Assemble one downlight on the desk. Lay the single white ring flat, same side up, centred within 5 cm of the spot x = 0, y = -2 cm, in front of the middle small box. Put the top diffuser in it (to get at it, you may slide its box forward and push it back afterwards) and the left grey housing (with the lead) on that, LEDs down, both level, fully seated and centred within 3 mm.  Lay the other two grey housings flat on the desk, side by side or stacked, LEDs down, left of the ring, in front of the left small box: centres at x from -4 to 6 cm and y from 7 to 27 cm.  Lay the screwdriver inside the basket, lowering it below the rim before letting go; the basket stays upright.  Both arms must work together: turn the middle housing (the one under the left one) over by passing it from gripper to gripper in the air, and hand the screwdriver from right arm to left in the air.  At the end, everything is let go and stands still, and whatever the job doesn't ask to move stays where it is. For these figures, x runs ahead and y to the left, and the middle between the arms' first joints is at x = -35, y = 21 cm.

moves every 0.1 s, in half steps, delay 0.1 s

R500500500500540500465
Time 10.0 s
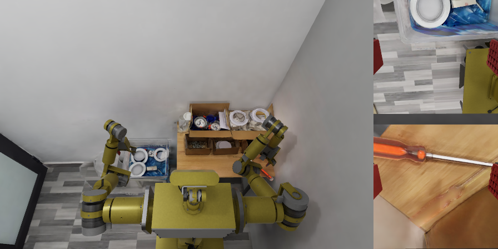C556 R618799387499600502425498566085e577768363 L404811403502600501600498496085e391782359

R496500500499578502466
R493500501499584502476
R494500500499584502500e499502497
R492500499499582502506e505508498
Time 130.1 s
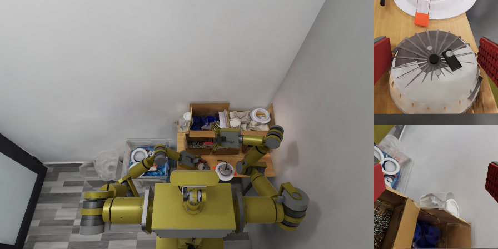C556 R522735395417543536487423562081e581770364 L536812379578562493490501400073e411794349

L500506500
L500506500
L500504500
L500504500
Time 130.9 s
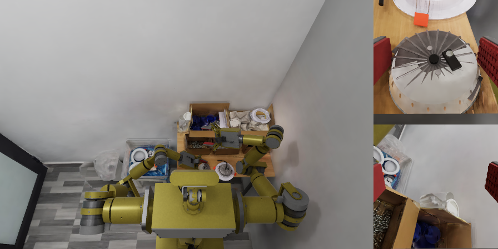C556 R522735395417543536487423562081e581770364 L537812379579561493490501401073e412795347

hold
L498500499500500500514
L498502499500500500510
L500500500500500500509
hold
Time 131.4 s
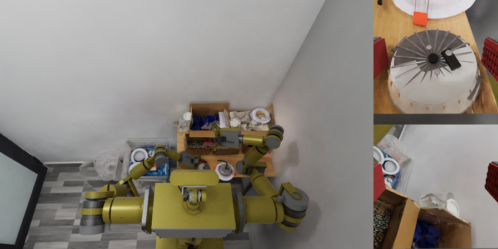C556 R522735395417543536487423562081e581770364 L537813379579561493490501401080e412796347

hold
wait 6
L486480503e484492513
L457444504e455474535
L451438503e449470539
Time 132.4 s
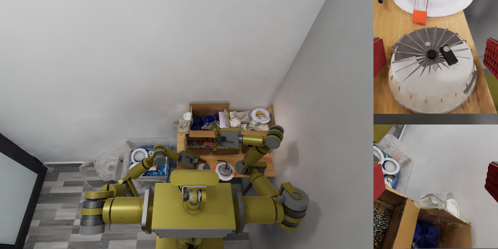C556 R522735395417543536487423562081e581770364 L534810379579561492490500400081e410795349

L475470503e473484517
L495494502
hold
hold
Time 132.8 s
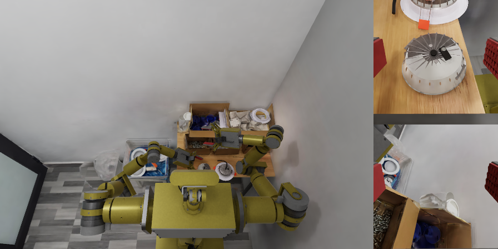C556 R522735395417543536487423562081e581770364 L529803380579561493490501400081e405791353

hold
R499500508497504501500e500500500
R500504530485512505500e500498500
R503514560469524507500e497498501
R506524585458534508500e497496503
R510538602450544512500e497496501
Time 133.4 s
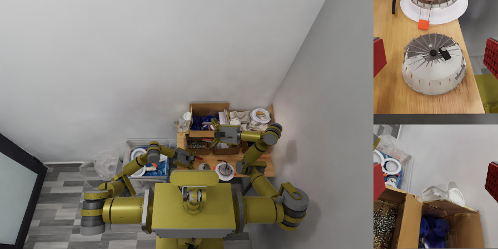C556 R523737405420546540500434575081e581770364 L529803380579561493490501400081e405791353

R519556616443554511500e496496500
R528576620441558506500e495494502
R539592616442562504500e495492502
R547602606447564502500e495496502
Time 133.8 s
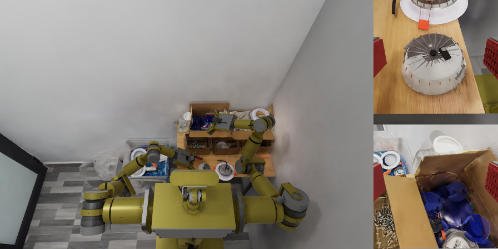C556 R528751430436560548540473587081e580769364 L529803380579561493490501400081e405791353

R557606593456562497500e496496500
R564604576461558495500e496496500
R562594560468552493500e497494503
R554578542475544492500e497496501
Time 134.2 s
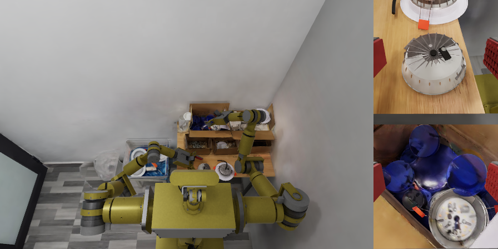C556 R541773449461577550577498564081e579768365 L529803380579561493490501400081e405791353

R545558527484532491500e497496501
R524532514493516495500e498500499
R507512505496506498500e500500500
hold
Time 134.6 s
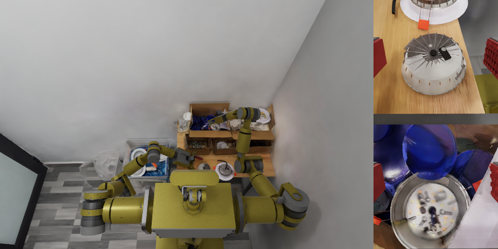C556 R549784454475584549588500547081e579767365 L529803380579561493490501400081e405791353

hold
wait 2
R498516506e499508493
R489548515e496522483
R488556514e497526481
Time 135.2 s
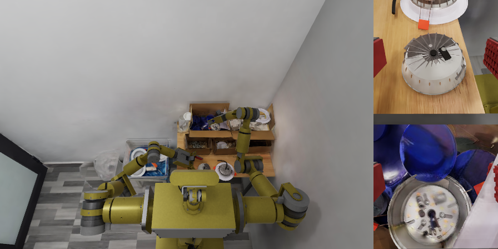C556 R549786456475584549589500546081e579768364 L529803380579561493490501400081e405791353

R494530504e498514488
R498508499
hold
hold
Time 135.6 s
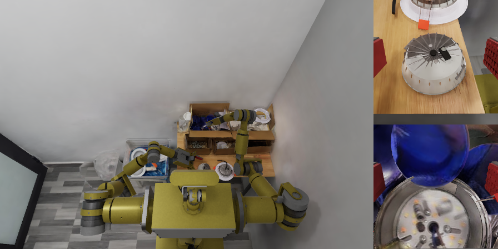C556 R547792457475584548589500546081e578771362 L529803380579561493490501400081e405791353

hold
R505500489e500508494
R513500469e498520484
R513500464e497522481
R505500483e498512490
hold
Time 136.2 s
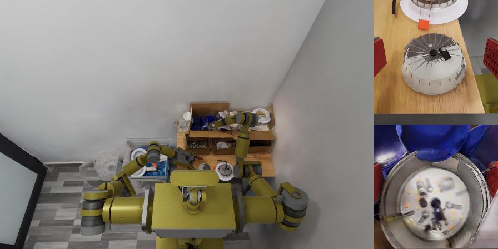C556 R549792452475584549589500546081e578773360 L529803380579561493490501400081e405791353

hold
hold
hold
R500500500500500500491
R500500500500500500491
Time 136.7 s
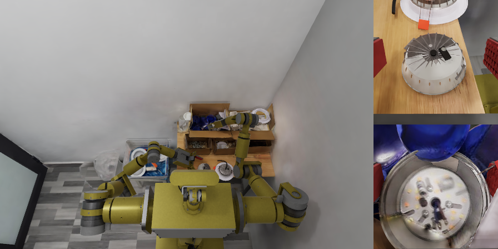C556 R549792452475584549589500546081e578773360 L529803380579561493490501400081e405791353

R500500500500500500492
hold
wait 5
R482460506511500505490e491498496
R452386511531500515490e473494491
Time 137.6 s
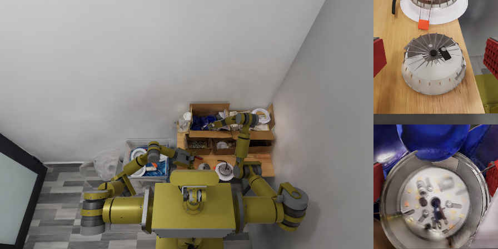C556 R549790452475583550589500546080e577773360 L529803380579561493490501400081e405791353

R450376505532500518490e472492490
R477440499514500508490e484494496
R496488500
hold
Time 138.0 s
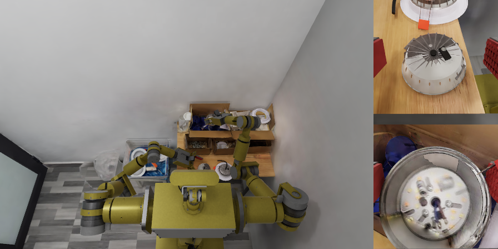C556 R542773453468572562589499546080e573772358 L529803380579561493490501400081e405791353

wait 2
R497492497502496501490e500500500
R485476483506486500490e501498503
R470456468512474498490e502496505
R461438453519462497490e501492507
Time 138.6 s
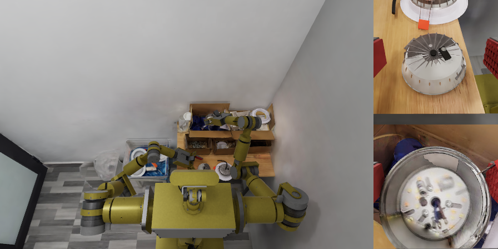C556 R539770450464570561585498553080e573772358 L529803380579561493490501400081e405791353

R455424436526452496490e503492508
R453414420532446492490e504490510
R457412406540442488490e502488510
R463418396545440486490e502490510
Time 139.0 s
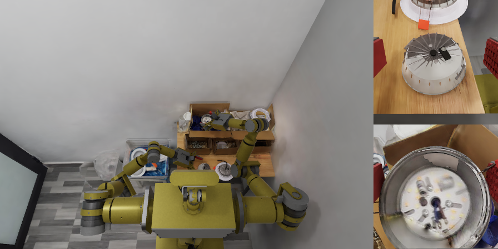C556 R529753435444560557557479579080e574770360 L529803380579561493490501400081e405791353

R472428391548442483490e504488510
R480442388550444479490e502488510
R488456393550448479490e502488510
R493470406546456482490e503492508
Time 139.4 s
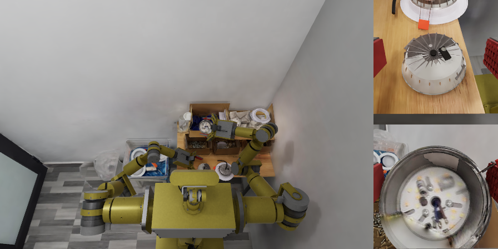C556 R522739411428550548514443581080e574768362 L529803380579561493490501400081e405791353

R497480423539464484490e504494506
R501490446530474486490e502492505
R502496470518486492490e501496503
R502498490505496498490e500500500
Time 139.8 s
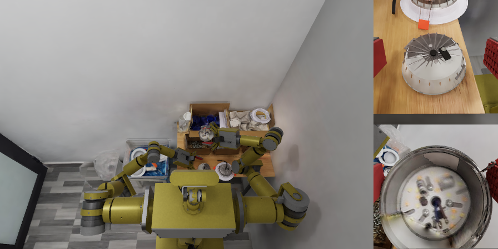C556 R522735396422547542488423563080e575766363 L529803380579561493490501400081e405791353

hold
hold
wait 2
L502500496494498498500e496502498
L502498490480492496500e488502497
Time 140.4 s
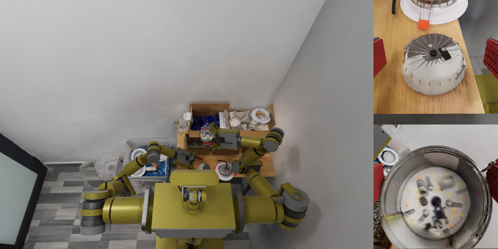C556 R522735395422546542487423562080e575766363 L529803379579561493490500400081e404791353

L502494486460484492500e477500497
L502486486444478488500e466500494
L497478492432474487500e459500494
L495466502422470485500e456498492
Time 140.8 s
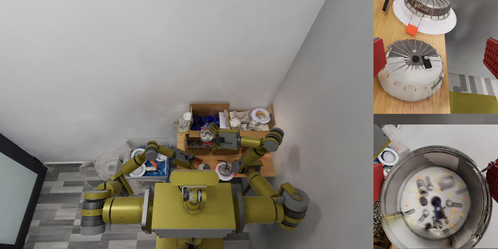C556 R522735395422546542487423562080e575766363 L530800376585551484502466406081e399791352

L491458516418466483500e454498490
L486454533420466484500e454496490
L482454544426470485500e460494492
L480458548436474487500e466494492
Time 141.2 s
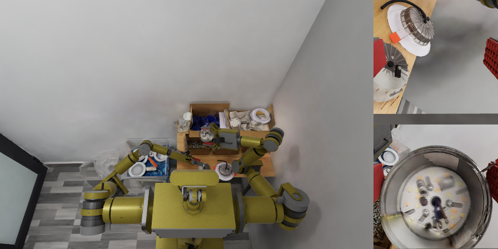C556 R522735395422546542487423562080e575766363 L528790381594528481514417447081e390790351

L483468541451480488500e474496494
L489482526473490493500e484496496
L494494510490496498500e496498500
hold
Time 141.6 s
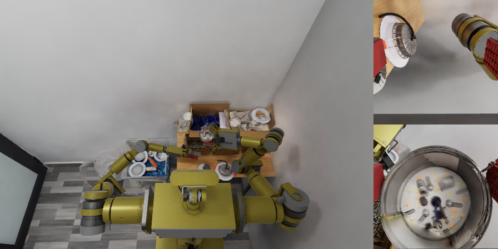C556 R522735395422546542487423562080e575766363 L525785388598516486512403477081e385790349

hold
hold
hold
L502496501496500498500e503498503
L506484502484502496500e506494511
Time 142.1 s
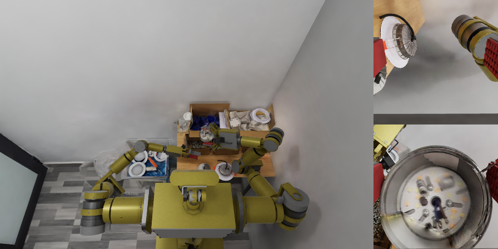C556 R522735395422546542487423562080e575766363 L525784388598515486512403478081e385789350

L508468506471504492500e511488520
L510450513459504489500e513482527
L511432520450504486500e514478530
L508414527446504484500e517476533
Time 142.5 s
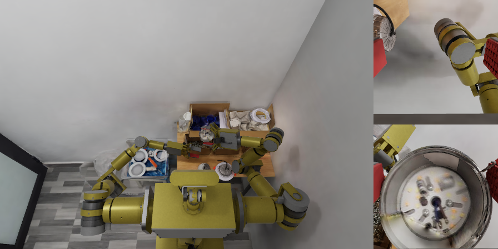C556 R522735395422546542487423562080e575766363 L526776390598504482505400504081e387787354

L504404536445506481500e517474533
L499398545446506480500e518472534
L495400550450504479500e514474528
L492410544460504481500e512478524
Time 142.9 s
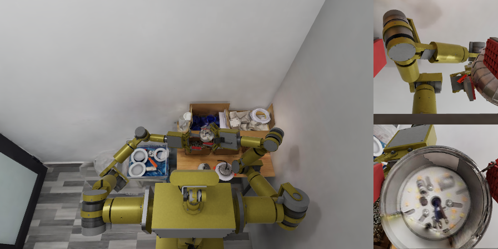C556 R522735395422546542487423562080e575766363 L527756398596482480492411545081e390781360

L492430536469504485500e511482520
L493460523482502492500e506488511
L497486507494502498500e503496503
hold
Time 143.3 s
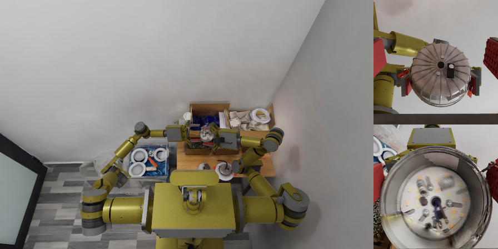C556 R522735395422546542487423562080e575766363 L525743405594470483486423562081e392778364

hold
hold
hold
L521488487e512508496
L552458463e536520491
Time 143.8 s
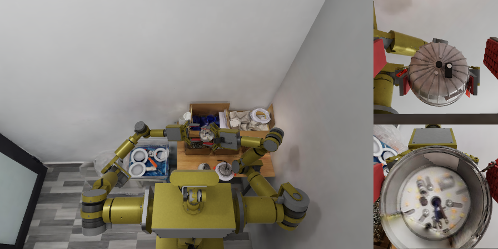C556 R522735395422546542487423562080e575766363 L526743405594470483486423562081e393778364

L552446459e539520490
L524470480e519510495
L504494495
hold
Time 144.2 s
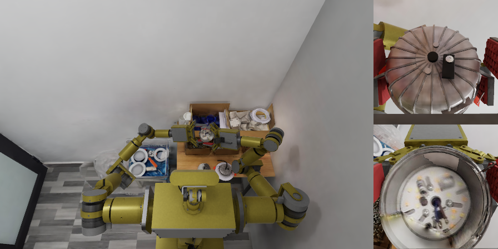C556 R522735395422546542487423562080e575766363 L534735399593469482486422561081e399781363

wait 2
L500500500500500500495
L500500500498500499495
L500500500500500500495
L500500500500500500489
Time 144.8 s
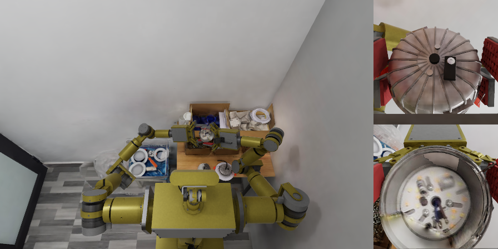C556 R522735395422546542487422562080e575766363 L534735399594469482486422561078e399781363

L500500500500500500495
L500500500500500500495
L500500500500500500495
L500500500500500500505
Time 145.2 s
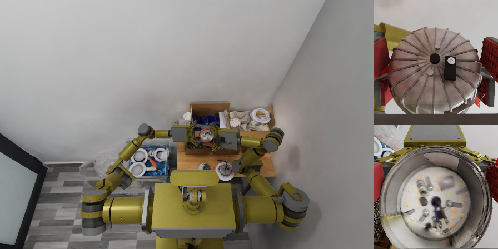C556 R522735395422546542487422562080e575766363 L534735399594469482486422562077e399781363

hold
hold
R500500500500500500514
hold
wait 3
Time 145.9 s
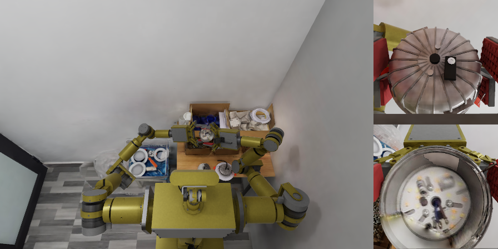C556 R522735395422546542487422562081e575766363 L534735399594469482486422562077e398780363

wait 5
L488520514e490494504
L458548543e470478514
L448546552e468474515
L472522530e484486506
L494504508
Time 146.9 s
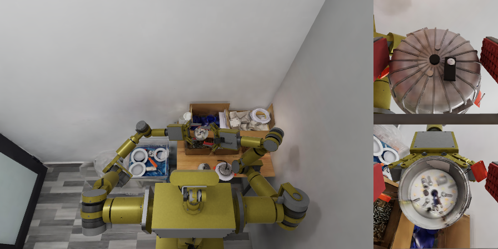C556 R522735395422547542487423562081e575766363 L527743407594470483486423562076e395778365

hold
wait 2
L500516489509500504500e492500499
L496562464532498518500e474500494
L486610440557498530500e453502487
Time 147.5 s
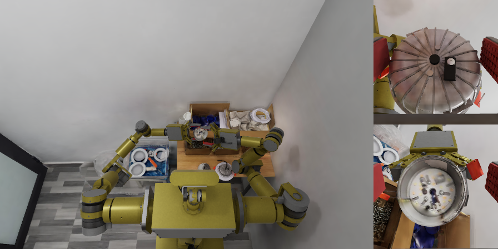C556 R522735395422547542487423562081e575766363 L526746405595474481488418556076e393777364

L474638433572502534500e446498484
L463638439573506533500e444496483
L460618455562508528500e452494485
L471572475536506517500e470496490
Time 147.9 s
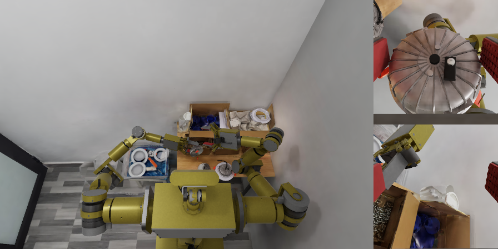C556 R522735395422547542487423562081e575766363 L520773392596509475511401507076e382777362

L489526491512502507500e487498495
L497504497
hold
hold
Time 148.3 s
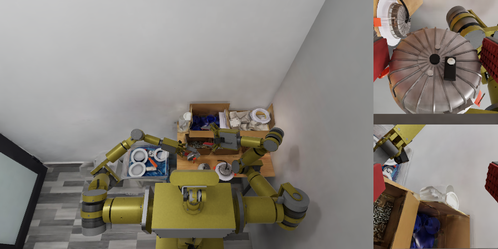C556 R522735395422547542487423562081e575766363 L518780389595517474517401496076e379776361

hold
L501508498506500500500e499502497
L500530489522504505500e497502497
L496556479542510509500e494500498
L493574475560516512500e493500497
L489584474573522513500e491500496
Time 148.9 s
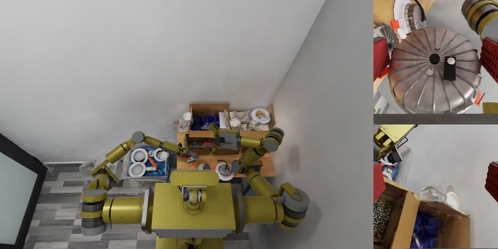C556 R522735395422547542487423562081e575766363 L517788387593528474520406471076e378776360

L486582477582526512500e489500495
L484574482584530511500e489500495
L484562487582532510500e491500496
L487546490579532509500e489500495
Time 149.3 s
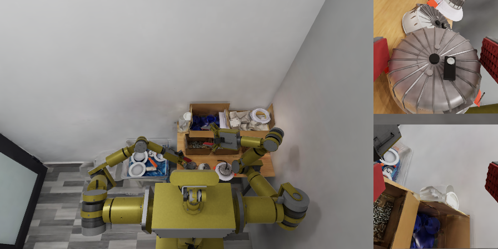C556 R522735395422547542487423562081e575766363 L514805382584550481515445418076e376776359

L490530494571532506500e491500496
L491518496559528503500e491500496
L494510498545522501500e493500495
L499504497525512502500e498500499
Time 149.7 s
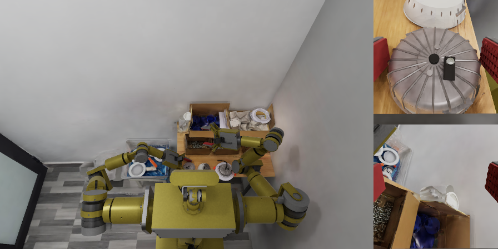C556 R522735395422547542487423562081e575766363 L512811381579561491495493400076e374776358

L501500498508504501500e500500500
hold
hold
hold
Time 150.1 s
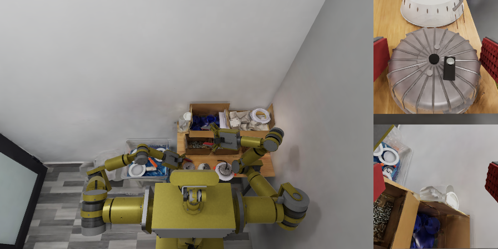C556 R522735395422547542487423562081e575766363 L512812381578562493491500400076e374777358

hold
L499502502
L500504500
L500506500e518534477
L500506500e525544471
L500500500
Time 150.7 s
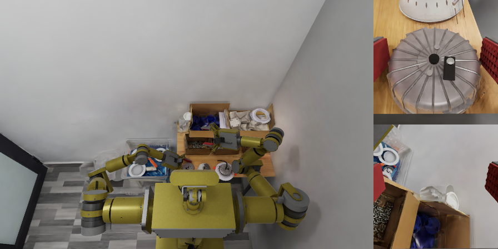C556 R522735395422547542487423562081e575766363 L511813381578562493491500400076e375779356

L500500500
hold
hold
L500500500500500500514
L500500500500500500507
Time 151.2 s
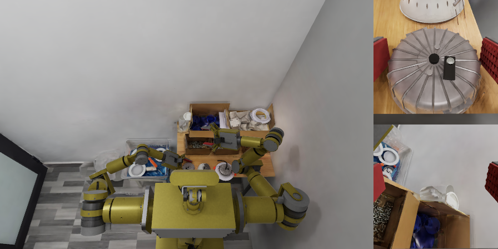C556 R522735395422547542487423562081e575766363 L511813381578562493491500400076e377782355

L500500500500500500506
hold
hold
hold
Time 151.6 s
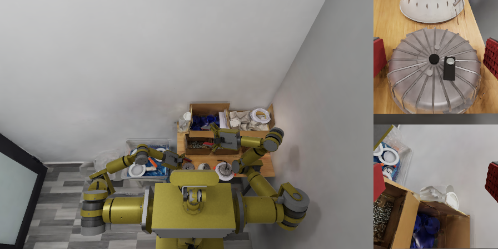C556 R522735395422547542487423562081e575766363 L511813381578562493491500400081e376780355

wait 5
L495488502e491484511
L480456507502502501500e465442533
L460426512e438396550
L449412518e427368545
L449418518e433374531
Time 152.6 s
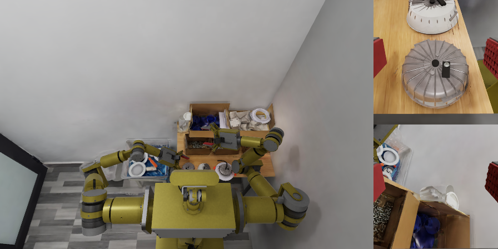C556 R522735395422547542487423562081e575766363 L506802382578562492490500401081e369768361

L464446513500498500500e456414512
L484480506e482466501
L497496501
hold
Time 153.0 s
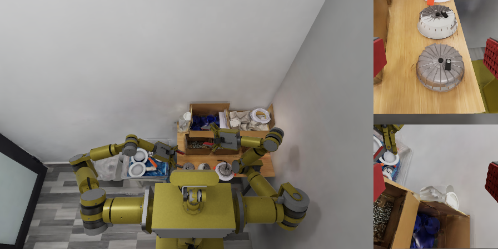C556 R522735395422547542487423562081e575766363 L500792384578562493491500400081e360752365

hold
hold
hold
hold
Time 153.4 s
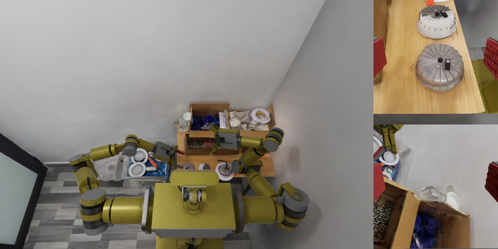C556 R522735395422547542487423562081e575766363 L500792384578562493491500400081e360752365

hold
hold
hold
hold
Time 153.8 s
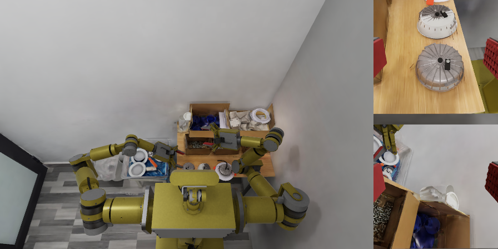C556 R522735395422547542487423562081e575766363 L500792384578562493491500400081e360752365

hold
hold
hold
hold
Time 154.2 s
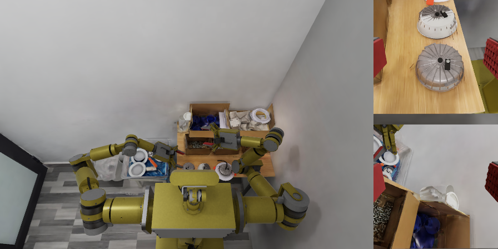C556 R522735395422547542487423562081e575766363 L500792384578562493491500400081e360752365

done
